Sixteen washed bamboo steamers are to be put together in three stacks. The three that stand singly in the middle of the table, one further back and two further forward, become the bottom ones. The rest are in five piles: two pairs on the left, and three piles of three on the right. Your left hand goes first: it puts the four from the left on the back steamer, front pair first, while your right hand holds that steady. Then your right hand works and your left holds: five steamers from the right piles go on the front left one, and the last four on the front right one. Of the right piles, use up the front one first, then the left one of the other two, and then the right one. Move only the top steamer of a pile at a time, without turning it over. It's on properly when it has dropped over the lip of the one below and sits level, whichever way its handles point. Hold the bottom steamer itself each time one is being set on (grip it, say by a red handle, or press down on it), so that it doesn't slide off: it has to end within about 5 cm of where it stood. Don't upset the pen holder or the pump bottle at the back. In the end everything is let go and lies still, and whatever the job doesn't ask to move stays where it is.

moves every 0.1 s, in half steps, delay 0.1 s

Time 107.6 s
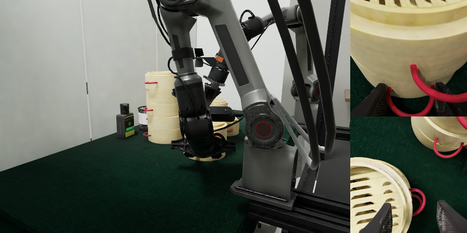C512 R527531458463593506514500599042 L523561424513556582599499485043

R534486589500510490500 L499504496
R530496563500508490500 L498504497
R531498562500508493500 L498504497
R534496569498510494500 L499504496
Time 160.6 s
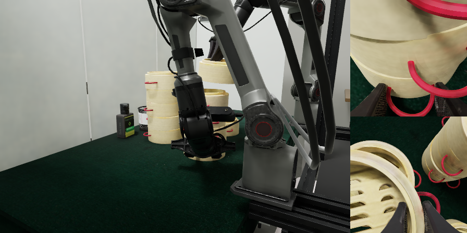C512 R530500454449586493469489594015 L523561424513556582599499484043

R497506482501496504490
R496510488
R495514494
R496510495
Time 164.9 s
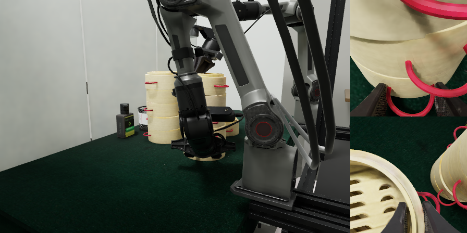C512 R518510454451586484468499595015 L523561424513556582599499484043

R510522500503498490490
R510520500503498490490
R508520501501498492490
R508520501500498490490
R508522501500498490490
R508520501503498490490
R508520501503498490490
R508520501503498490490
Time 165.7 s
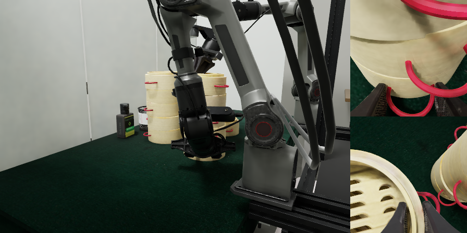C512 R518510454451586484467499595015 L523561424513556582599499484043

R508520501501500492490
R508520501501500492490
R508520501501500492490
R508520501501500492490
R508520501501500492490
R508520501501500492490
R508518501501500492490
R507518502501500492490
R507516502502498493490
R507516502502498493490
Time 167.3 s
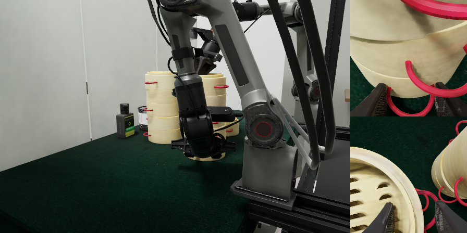C512 R518512454454588485468500595040 L523561424513556582599499484043

R499480498
R499468498500498503500
R499438498498498507500
R496408498497498512500
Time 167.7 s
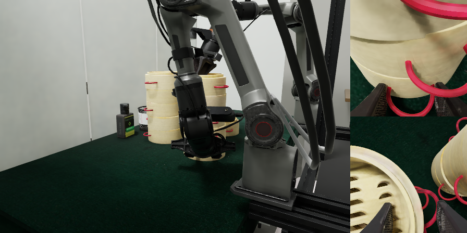C512 R518511454456589485468500595041 L523561424513556582599499484043

R493398510496500515500
R495402526496500515500
R497434552497502512500
R498460577499504508500
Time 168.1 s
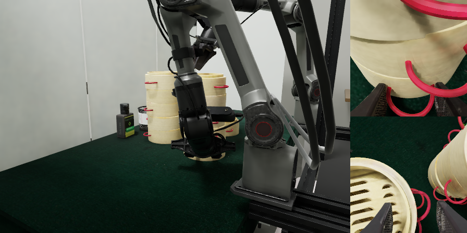C512 R517501456454588485468500595041 L523561424513556582599499484043

R498474571499504508500
R500488573499506506500
R499496576499506506500
R497496580499506508500
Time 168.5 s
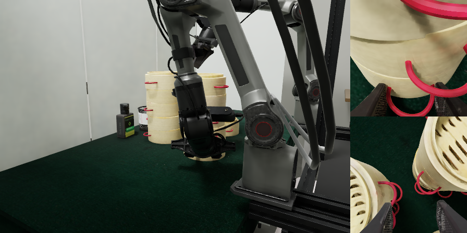C512 R518502468455588486471500596041 L523561424513556582599499484043

R494496582498508511500
R492496583498508511500
R491494582498508511500
R490496583500508513500
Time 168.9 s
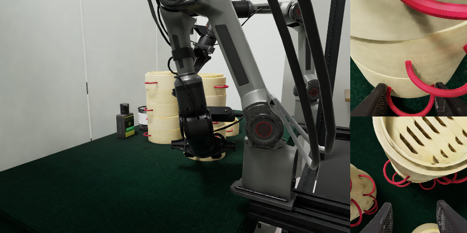C512 R518507482456589488476501597041 L523561424513556582599499484043

R488498584498510514500
R487500582499510516500
R483504580501510514500
R480508580501510514500
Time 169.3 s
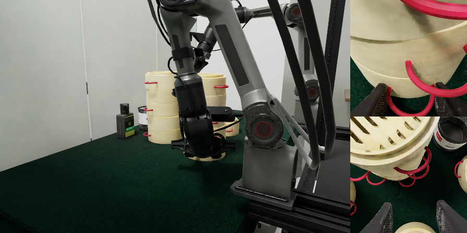C512 R517511495454588490482502598041 L523561424513556582599499484043

R479512578502510513500
R476522578501510512500
R472526576502512513500
R471524574502512513500
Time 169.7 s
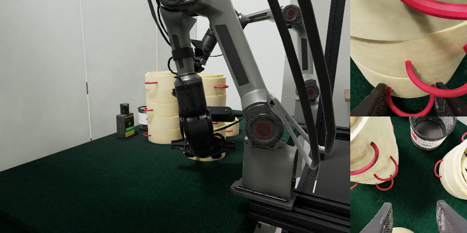C512 R515517507452587492487502599041 L523561424513556582599499484043

R477508552502508513500
R478504547502506513500
R478504541502506513500
R477504542504506512500
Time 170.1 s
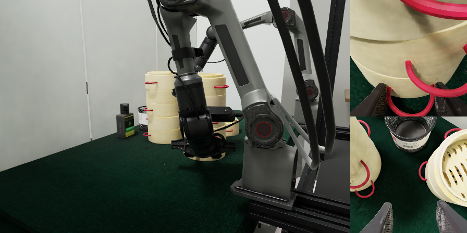C512 R513523515450586494492502600041 L523561424513556582599499484043

R480504540503506510500
R482498536504506509500
R484492529503504510500
R484488525503504510500
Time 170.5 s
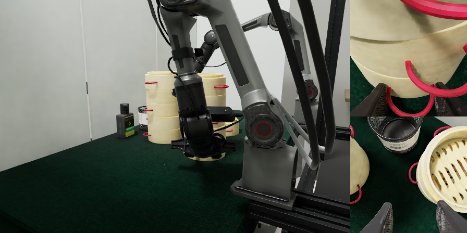C512 R511527520449586495495503600041 L523561424513556582599499484043

R484486525504504512500
R485486524506504511500
R485486524506504511500
R487488522504504509500
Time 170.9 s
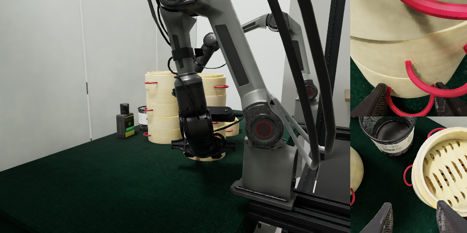C512 R510528522448585496496502600041 L523561424513556582599499484043

R490486520503504508500
R489482516503502508500
R490478513504502509500
R491476512504502509500
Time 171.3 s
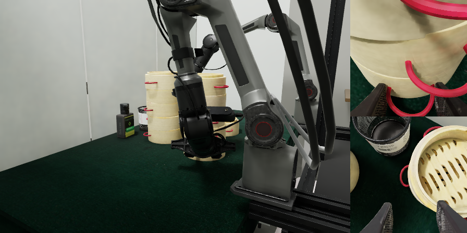C512 R510530524448585496497502600041 L523561424513556582599499484043

R490476510504502509500
R490476510504502509500
R490476510504502509500
R490476510503502508500
R492476509503502508500
R492476509503502508500
R492476509503500508500
R492476509503500508500
R492476509503502508500
R492476509503502508500
R493476510503502508500
R493476510503502508500
R492476509503502508500
R492476509503502508500
R493476510503502508500
R493476510503502508500
R492476509503502508500
R492476509503502508500
R493476510503502508500
R493476510503502508500
R492476509503502508500
R492476509503502508500
R493476510503502508500
R492476509503502508500
R492476509503502508500
R484484509503502508500
R476492511503502508500
R456512511504502509500
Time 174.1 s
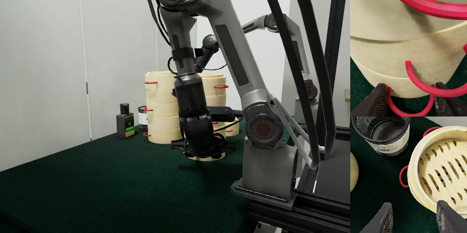C512 R510531524448585496497502600041 L523561424513556582599499484043

R438524511504502509500
R430532510504502512500
R426534505504502512500
R436526505504502512500
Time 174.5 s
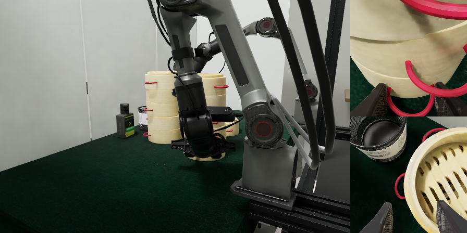C512 R502542525449586497498503600041 L523561424513556582599499484043

R444514505504500512500
R456498505504502512500
R465486506504502512500
R475482506504500509500
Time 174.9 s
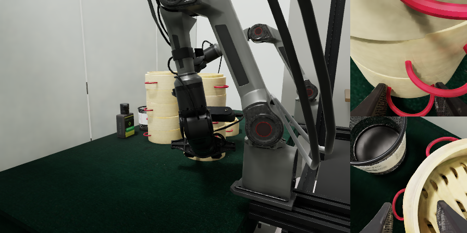C512 R497547525447585497498502600041 L523561424513556582599499484043

R481482504503500508500
R485482504503500508460
R487482502503500508460
R488482501502500506474
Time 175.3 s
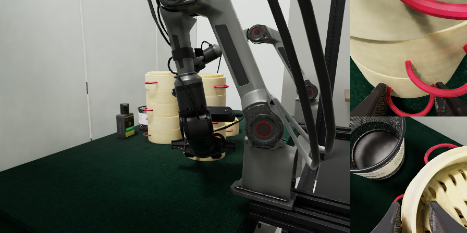C512 R496547525447584497498502600016 L523561424513556582599499484043

R489482506502500506486
R489482506502500506486
R489482506502500506486
R494476505502500506490
R496472505502500506490
R498458504504500505490
R500442503504500505490
R500418500502502506490
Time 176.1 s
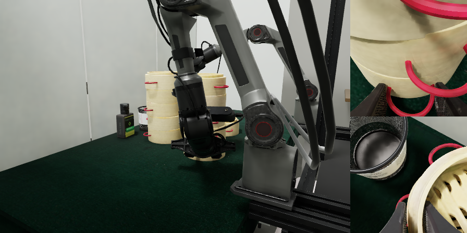C512 R496547524447585497497502600016 L523561424513556582599499484043

R496396501503502508490
R506374488507504510490
R518364474507506510490
R538360457507510510490
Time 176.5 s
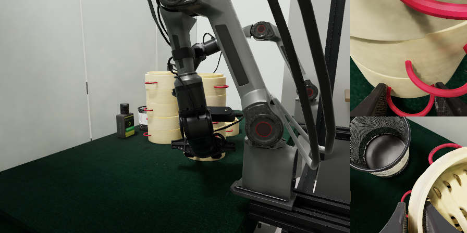C512 R498534522448585498500503600016 L523561424513556582599499484043

R553364448506512508490
R563374438505512506490
R568380434503512508490
R566386425503508508490
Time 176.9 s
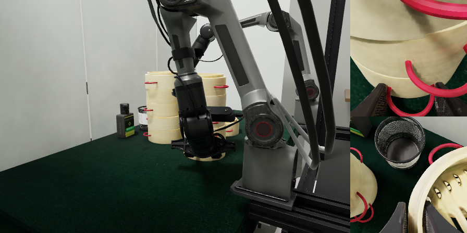C512 R506518513448585501505502600016 L523561424513556582599499484043

R566392418502506509490
R557408422502500509490
R549422428503496508490
R542434433503492508490
